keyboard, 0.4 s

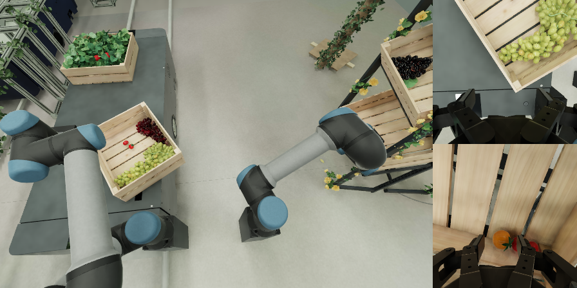R 891 1119 559, 52 86 0, 17 -10 -98, 46. L -538 708 307, 2 100 0, 100 -2 8, 85. Camera 1027, -2 87 48, 100 2 0

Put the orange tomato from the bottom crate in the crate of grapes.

R> a1 r1
